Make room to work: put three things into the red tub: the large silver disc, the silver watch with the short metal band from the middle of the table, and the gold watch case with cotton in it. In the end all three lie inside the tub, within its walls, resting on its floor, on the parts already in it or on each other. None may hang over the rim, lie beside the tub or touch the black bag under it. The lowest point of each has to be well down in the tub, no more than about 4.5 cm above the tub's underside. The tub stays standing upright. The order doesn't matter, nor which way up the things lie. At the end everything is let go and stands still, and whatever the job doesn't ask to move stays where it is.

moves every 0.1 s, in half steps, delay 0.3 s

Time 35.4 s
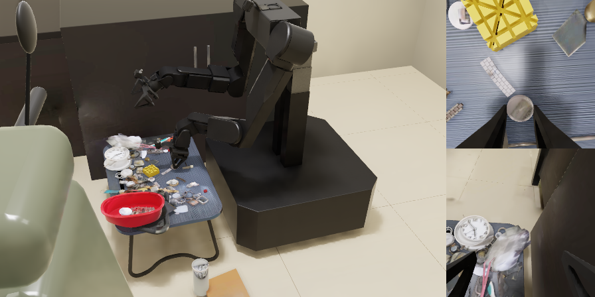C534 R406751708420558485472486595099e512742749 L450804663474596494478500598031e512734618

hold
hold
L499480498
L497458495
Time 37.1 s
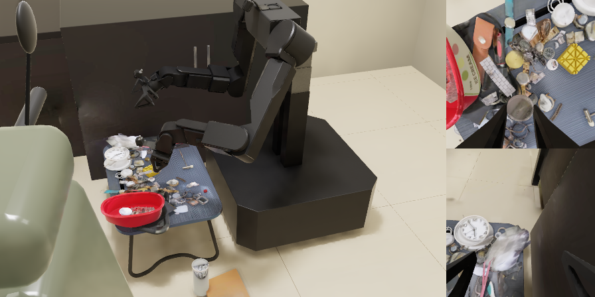C534 R406751708420558485472486595099e512742749 L438776618468594508516497599031e514711572

L457514366494506507500
L475544409
L484562441496494499500
L496572480
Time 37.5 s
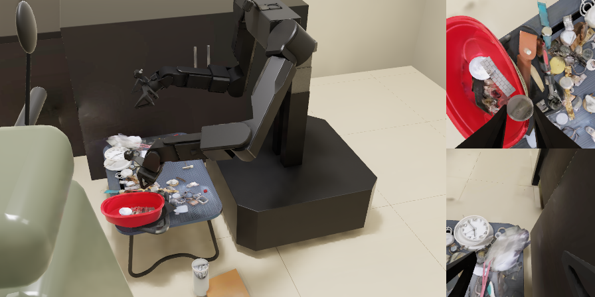C534 R406751708420558485472486595099e512742749 L430777594465593513529498596031e515702565

L497566497
L500548494
L502536488
L502522492496498499514
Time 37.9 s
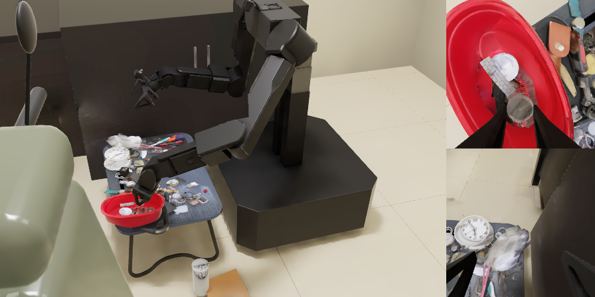C534 R406751708420558485472486595099e512742749 L427787585463592512529499596031e511702568

L503514497498500499509
L503508503
L504508501
L502508499
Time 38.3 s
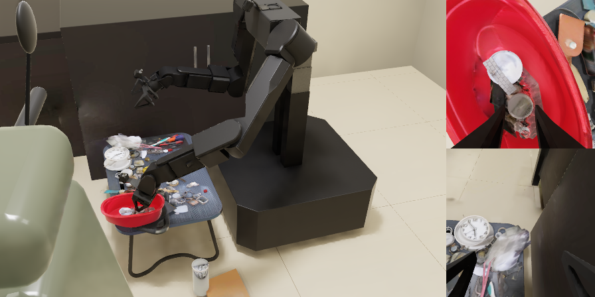C534 R406751708420558485472486595099e512742749 L426792584464593511527500596038e508704571

L502508499
L502508499
L502506501
L501506502
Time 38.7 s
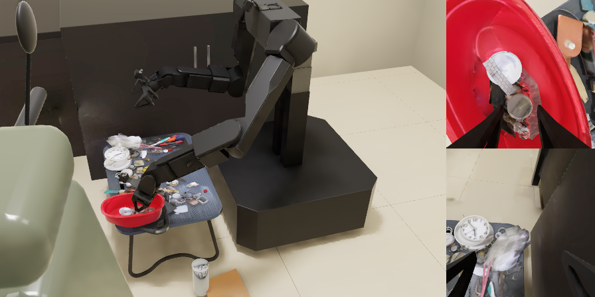C534 R406751708420558485472486595099e512742749 L426792584463592511528500596041e508704571

L501506502
L501504502
L502504501
L502504501
